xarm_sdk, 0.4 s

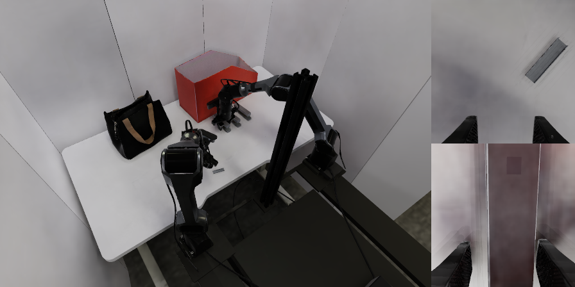R 407 -96 14, 8 -1 -100, 9 -100 1, 44. L 225 128 87, 9 -22 -97, -91 -42 1, 36. Camera -331 437 992, 53 -35 -78, -55 -84 0
right.set_servo_cartesian([407.4, -95.9, 14.3, 179.3, -4.3, 5.0])
right.set_gripper_position(371)
left.set_servo_cartesian([224.6, 128.4, 86.9, 179.5, -13.9, -65.1])
left.set_gripper_position(301)

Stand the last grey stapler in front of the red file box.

right.set_servo_cartesian([395.6, -101.7, 85.8, 179.3, -4.3, 5.0])
right.set_gripper_position(369)
left.set_servo_cartesian([224.7, 128.3, 87.2, 179.6, -14.0, -65.1])
left.set_gripper_position(305)
